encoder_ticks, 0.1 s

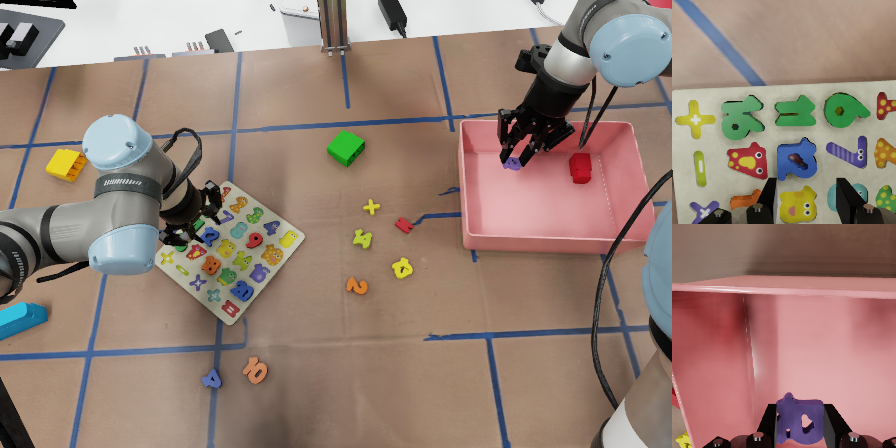R joints 78 -58 82 -95 -80 -9, 615 -323 103, -29 24 -93, -11 -97 -21, 33. L joints -86 -108 -117 -42 88 -45, 529 265 53, 4 -4 -100, 75 -66 6, 42. Camera 186 -21 808, 41 4 -91, -4 -100 -6
2934,1391,2983,962,1135,1944,33,1067,817,719,1565,3047,1533,42

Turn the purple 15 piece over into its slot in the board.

2967,1480,2796,1314,1269,1885,0,1078,978,589,1687,2905,1630,44
